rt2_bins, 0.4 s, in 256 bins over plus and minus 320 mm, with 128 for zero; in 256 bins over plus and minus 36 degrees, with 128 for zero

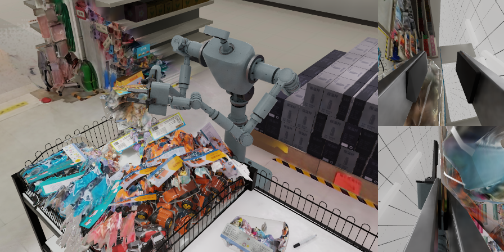R 590 -63 689, 77 60 21, 27 -2 -96, 1. L 723 -39 715, 66 -73 15, -16 6 99, 40. Camera 1531 1061 1458, -61 -56 -56, -67 74 0

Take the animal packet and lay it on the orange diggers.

0 128 128 128 128 128 127 255 125 119 130 125 126 126 138
